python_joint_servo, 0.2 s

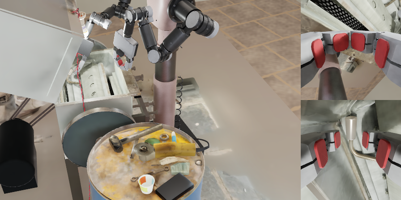R joints -65 100 -140 73 -11 -86 -10, 562 -284 5, 42 -11 -90, -76 50 -42, 56. L joints -124 -108 148 -112 -31 120 -107, 327 57 164, 5 -34 -94, 36 -87 34, 0. Torso joints 206. Base. Head -6 60. Camera 942 1856 1378, -32 -72 -61, -91 41 0
right.servo_j([-1.135, 1.750, -2.446, 1.278, -0.187, -1.506, -0.169])
right.gripper.move(0.056)
left.servo_j([-2.163, -1.891, 2.591, -1.957, -0.540, 2.100, -1.867])
left.gripper.move(0.000)
torso.move(0.206)
base.move(0.000, 0.000, 0.000)
head.move(-0.105, 1.047)

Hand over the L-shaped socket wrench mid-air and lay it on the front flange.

right.servo_j([-1.135, 1.750, -2.445, 1.270, -0.187, -1.499, -0.168])
base.move(0.000, 0.000, 0.001)
head.move(-0.103, 1.047)
